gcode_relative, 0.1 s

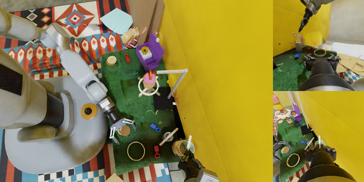R 632 -301 150, 29 49 -82, 86 -51 0, 9. L 395 -207 32, 39 -87 -31, -91 -40 0, 99. Camera 422 -247 848, 7 34 -94, 98 -19 0

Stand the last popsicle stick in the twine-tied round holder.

T1 G91 G1 X0.4 Y-0.5 Z-2.3 A0.0 B0.0 C0.0 S4.6
T2 G91 G1 X0.0 Y0.0 Z0.0 A0.0 B0.0 C0.0 S101.8
